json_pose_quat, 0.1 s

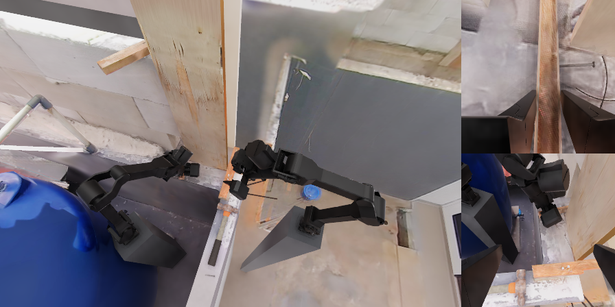R 143 -56 287, 31 69 -65, 92 -40 1, 86. L 289 167 16, 46 -5 -89, -12 -99 -1, 18. Camera -176 -35 975, 49 -3 -87, -5 -100 1
{"right": {"position": [0.143, -0.056, 0.287], "rotation": [0.224, -0.760, -0.500, -0.351], "gripper": 0.086}, "left": {"position": [0.289, 0.167, 0.016], "rotation": [0.010, 0.970, -0.060, 0.236], "gripper": 0.018}}

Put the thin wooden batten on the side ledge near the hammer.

{"left": {"position": [0.279, 0.170, 0.026], "gripper": 0.000}}
